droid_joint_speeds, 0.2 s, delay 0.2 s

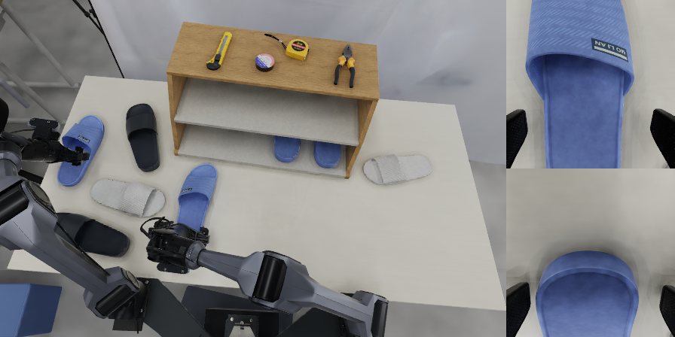R joints 70 141 -117 -20 65 -92, 181 186 18, 35 1 -94, 5 100 3, 99. L joints 42 121 -87 -25 48 65, 379 573 66, 42 -4 -91, -9 -100 1, 98. Camera 2 -4 893, 42 1 -91, 8 -100 3

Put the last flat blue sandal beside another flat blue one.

[0.00, 0.00, 0.00, 0.00, 0.00, 0.00, 0.00, -0.01, 0.14, 0.07, -0.11, -0.18, 0.14, 0.00]
